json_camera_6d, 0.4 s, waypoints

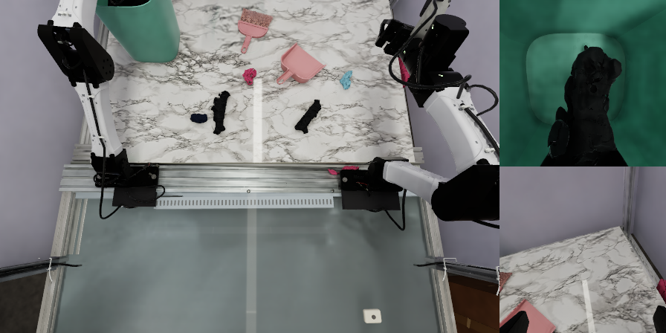R 407 -373 668, 4 -82 57, 97 17 19, 94. L -353 -482 794, 2 3 100, 100 3 -3, 35. Camera 812, 1 -23 -97
{"right": {"position": [0.407, -0.373, 0.668], "rotation": [0.256, -0.543, -0.800, 0.966, 0.174, 0.191], "gripper": 0.094}, "left": {"position": [-0.353, -0.482, 0.794], "rotation": [0.029, -0.999, 0.025, 0.999, 0.029, -0.025], "gripper": 0.035}}

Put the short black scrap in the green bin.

{"right": {"position": [0.407, -0.373, 0.668], "rotation": [0.256, -0.542, -0.800, 0.966, 0.174, 0.191], "gripper": 0.094}, "left": {"position": [-0.359, -0.469, 0.844], "rotation": [0.022, -0.992, 0.124, 1.000, 0.020, -0.012], "gripper": 0.031}}
